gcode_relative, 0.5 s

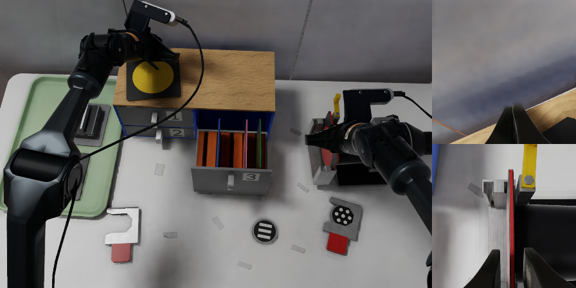R 402 -244 165, 49 4 -87, 7 -100 0, 15. L 622 146 178, 66 -29 -69, -40 -92 1, 0. Camera -17 -7 956, 44 1 -90, 3 -100 0

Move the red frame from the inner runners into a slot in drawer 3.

T1 G91 G1 X0.1 Y-0.5 Z-22.2 A0.0 B0.0 C0.0 S16.1
